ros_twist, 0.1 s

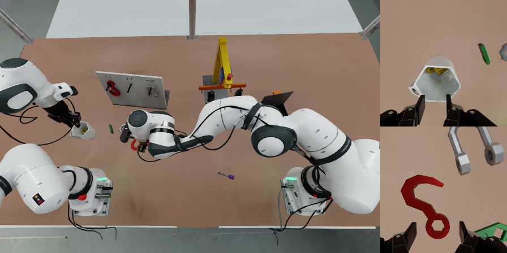R 206 266 18, 4 15 -99, 97 -24 0, 67. L 258 590 153, -22 1 -98, -5 -100 0, 35. Camera -53 19 935, 36 1 -93, -1 -100 -1

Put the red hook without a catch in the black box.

right_twist: {linear: {x: 0.000, y: 0.001, z: 0.004}, angular: {x: 0.00, y: 0.00, z: 0.00}}
right_gripper: {position: 0.068}
left_twist: {linear: {x: 0.000, y: 0.000, z: 0.000}, angular: {x: 0.00, y: 0.00, z: 0.00}}
left_gripper: {position: 0.036}
